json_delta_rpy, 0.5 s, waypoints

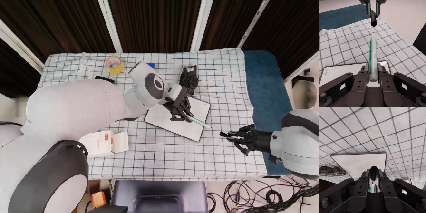R 416 -288 136, 27 66 -70, -92 38 1, 15. L 494 -112 120, -31 -70 -64, -92 40 0, 14. Camera 222 -7 857, 39 4 -92, 8 -100 -1

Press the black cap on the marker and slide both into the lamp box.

{"right": {"position": {"x": 10.4, "y": 20.9, "z": -2.0}, "rotation": {"roll": -0.2, "pitch": -0.1, "yaw": -0.9}, "grip": 0.00}, "left": {"position": {"x": 0.2, "y": -0.8, "z": 0.0}, "rotation": {"roll": 0.2, "pitch": 0.0, "yaw": -0.1}, "grip": 0.00}}
